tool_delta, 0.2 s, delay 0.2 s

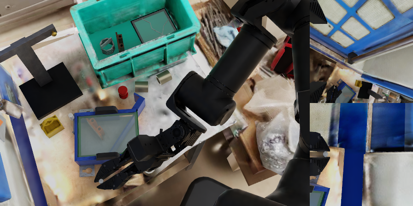R -132 935 137, -77 51 -39, -45 1 89, 11. L -174 492 -144, -45 82 36, 62 -1 79, 108. Camera 1032, 0 94 35, 100 0 0

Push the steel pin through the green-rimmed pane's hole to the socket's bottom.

R578507441500502499489
